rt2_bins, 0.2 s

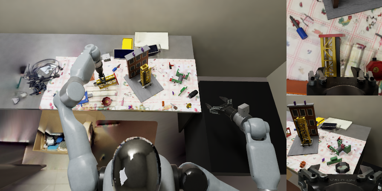R 417 -435 246, 75 34 -57, 40 -92 -2, 101. L 660 253 97, -2 -3 -100, -96 -29 3, 66. Camera -1 -19 1221, 43 -1 -90, -2 -100 0

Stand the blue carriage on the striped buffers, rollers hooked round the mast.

0 128 128 128 128 128 128 0 116 139 133 109 131 107 87
